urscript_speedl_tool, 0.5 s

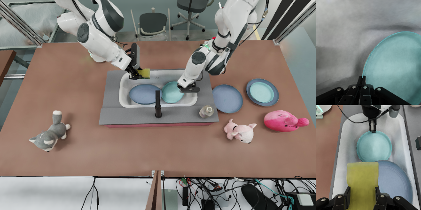R -112 624 428, 47 88 10, 4 9 -100, 44. L 182 836 423, -3 100 0, -100 -3 -1, 3. Camera 937, -2 94 34, 100 2 0

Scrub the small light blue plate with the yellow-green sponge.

speedl(in_tool([0.000, 0.001, 0.000, 0.00, 0.00, 0.00]), a=5) # right
rq_move(242) # right
speedl(in_tool([0.000, -0.001, 0.000, 0.00, 0.01, 0.00]), a=5) # left
rq_move(195) # left
